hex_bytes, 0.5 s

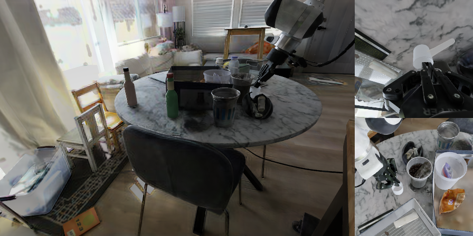R 364 274 786, -42 90 8, -22 -2 -97, 10. Camera 338, -2 49 87, 100 5 0

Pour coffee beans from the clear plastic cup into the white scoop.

8078007FF7FF80D7F5FFF
